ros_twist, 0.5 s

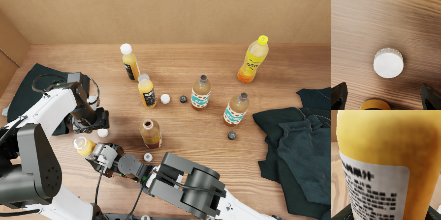R 222 305 65, 35 94 -5, 94 -35 0, 53. L 315 309 61, 0 3 -100, 22 -97 -3, 72. Camera 49 8 752, 44 7 -89, 4 -100 -6

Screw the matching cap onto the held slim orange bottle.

right_twist: {linear: {x: 0.004, y: 0.000, z: 0.001}, angular: {x: 0.00, y: 0.00, z: 0.00}}
right_gripper: {position: 0.033}
left_twist: {linear: {x: 0.000, y: 0.001, z: -0.001}, angular: {x: 0.00, y: 0.00, z: 0.00}}
left_gripper: {position: 0.071}
